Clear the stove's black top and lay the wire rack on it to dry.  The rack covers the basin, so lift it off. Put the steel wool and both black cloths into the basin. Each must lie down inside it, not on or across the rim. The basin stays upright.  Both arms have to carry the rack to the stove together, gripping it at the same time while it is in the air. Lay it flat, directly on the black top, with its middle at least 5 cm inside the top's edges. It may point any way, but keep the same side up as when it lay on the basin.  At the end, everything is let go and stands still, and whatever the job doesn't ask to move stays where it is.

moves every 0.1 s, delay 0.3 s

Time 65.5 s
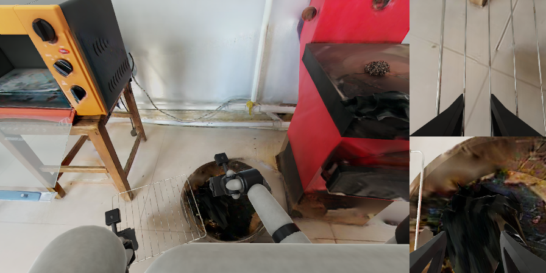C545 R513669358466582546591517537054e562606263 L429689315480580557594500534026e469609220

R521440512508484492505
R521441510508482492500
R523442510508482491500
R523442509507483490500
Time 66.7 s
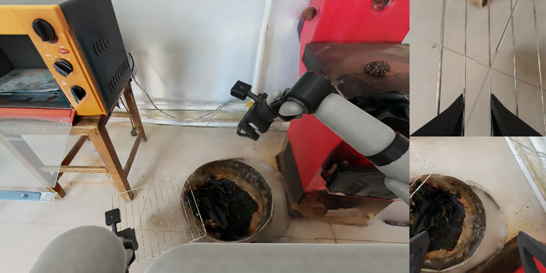C545 R535597368465583544550476583089e603563285 L429689315480580557594500534026e469609220

R530436499497494481500e499409494
R528434497497493482500
R529432497498493482500
R539443489496495486500
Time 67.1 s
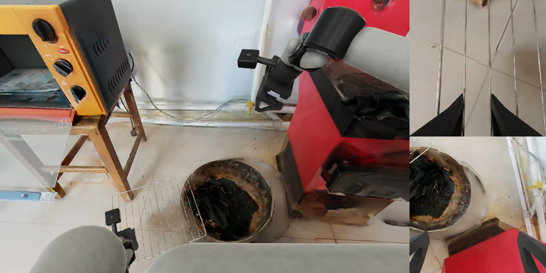C545 R542577367478590537533471590089e607535287 L429689315480580557594500534026e469609220

R546452481495496490500
R557472473495500497500
R562488467494502503500
R562499462493502507500
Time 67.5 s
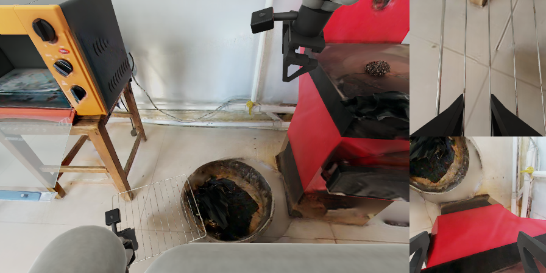C545 R555551362495595529515472595089e607509276 L429689315480580557594500534026e469609220

R560500462493502508500
R559502461493503508500
R558502461493503509500
R549500467494502508500
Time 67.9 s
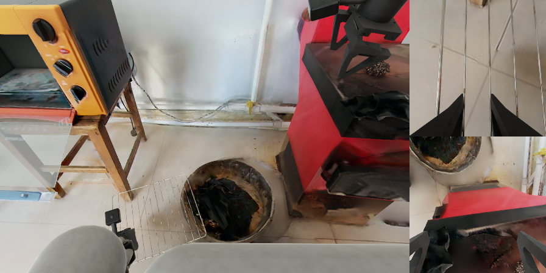C545 R575548351490597523516479596089e614503258 L429689315480580557594500534026e469609220

R542501473495503506500
R522502484497502503500
R507502493
R500503497
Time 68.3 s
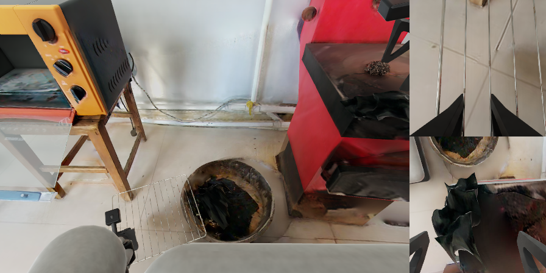C545 R595548338481597515518488598089e616501240 L429689315480580557594500534026e469609220

R499503497
R499503498
R499503498
R499503498
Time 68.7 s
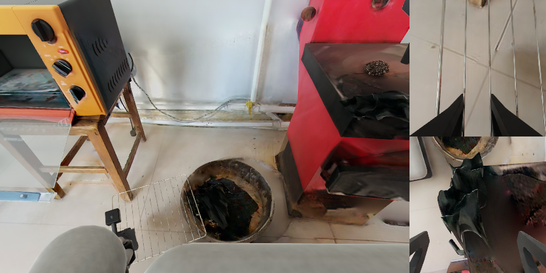C545 R600547335480597515520489597089e616500237 L429689315480580557594500534026e469609220

R500502499
R500502499
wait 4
R500516499500501500500
R500532497500503500500
R500537498
R501529499
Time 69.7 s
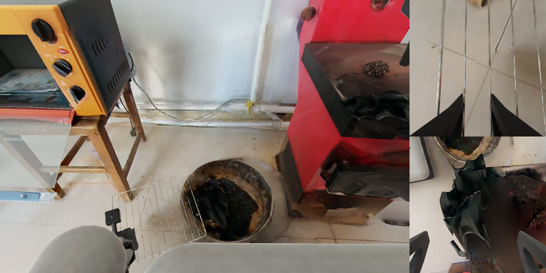C545 R599548335479597514520490597089e616500237 L429689315480580557594500534026e469609220

R502523501
R502525500
R501516500501500500460
R502505501501500499460
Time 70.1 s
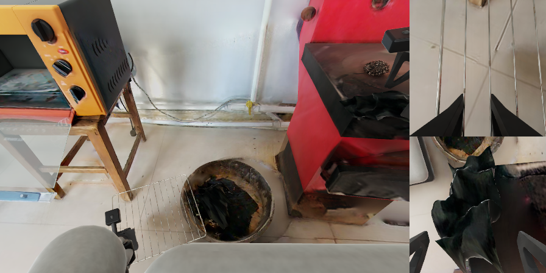C545 R599561334478597514522491597089e616501238 L429689315480580557594500534026e469609220

R502498502502500499460
R501498502502500499460
R501497502502500499461
R501498502501500499468
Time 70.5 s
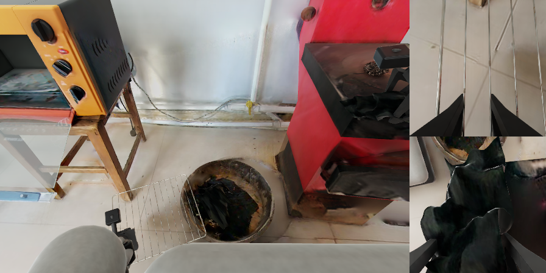C545 R599567334477597513523493597039e617502238 L429689315480580557594500534026e469609220

R501498502501500499468
R501499502501500499468
R501483501
R501467501
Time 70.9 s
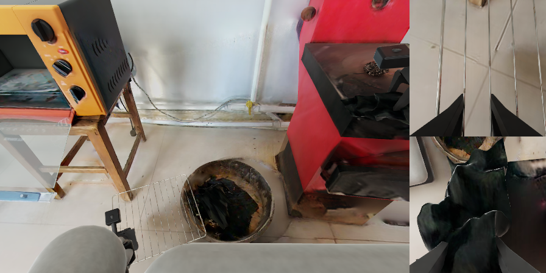C545 R599567334478597513523492597033e617502238 L429689315480580557594500534026e469609220

R501457501
R501459501
R501479500
R499493500
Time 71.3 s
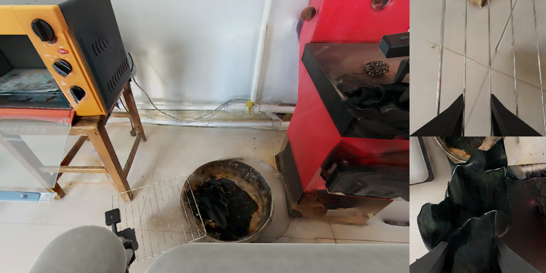C545 R598557334479597514521490597033e616501237 L429689315480580557594500534026e469609220

R499501499
R499502499
R499502499
R499502499
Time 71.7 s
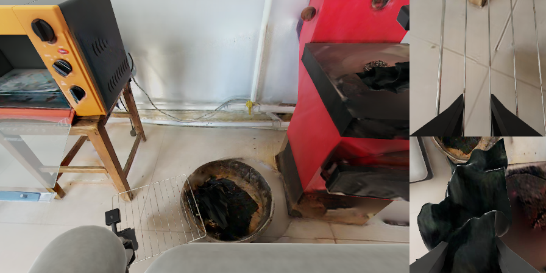C545 R599551334480597515522489597033e616500236 L429689315480580557594500534026e469609220

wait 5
R484500511502500498490
R468499522503499495490
R449498535506497492490
R439498540507496491490
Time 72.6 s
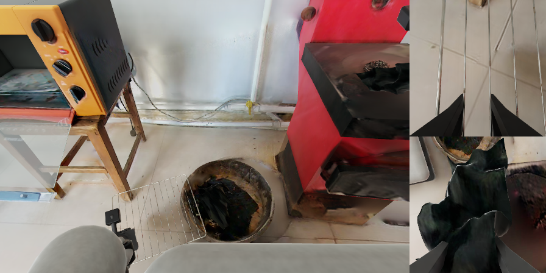C545 R599551334479597514524491597033e616500238 L429689315480580557594500534026e469609220

R436497542508495490490
R436495542508495490490
R435502540508497493490
R437509537508498496490
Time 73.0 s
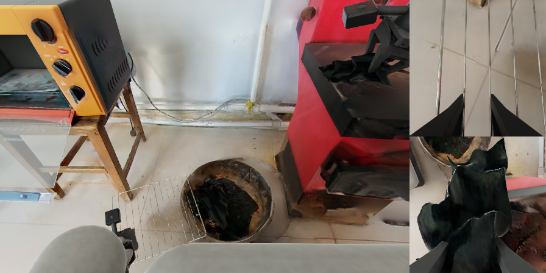C545 R580552349491598520523483596033e614504256 L429689315480580557594500534026e469609220

R444531528507501503490
R450545522507503509490
R462562512504505515490
R468567505504506519490
